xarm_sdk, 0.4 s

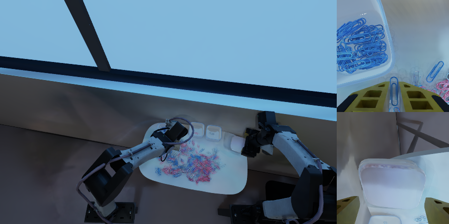R 302 -304 53, 14 13 -98, -94 31 -9, 68. L 321 54 34, 40 -9 -91, -16 -99 2, 7. Camera 27 55 898, 46 2 -89, 2 -100 -1
right.set_servo_cartesian([301.7, -304.2, 53.2, -174.6, 9.7, -107.4])
right.set_gripper_position(618)
left.set_servo_cartesian([320.9, 54.5, 33.5, 178.6, -24.2, -8.9])
left.set_gripper_position(65)

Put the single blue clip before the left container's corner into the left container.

right.set_servo_cartesian([302.4, -303.3, 43.5, -175.6, 9.7, -107.9])
right.set_gripper_position(850)
left.set_servo_cartesian([321.9, 53.3, 34.4, 178.4, -24.4, -9.2])
left.set_gripper_position(32)
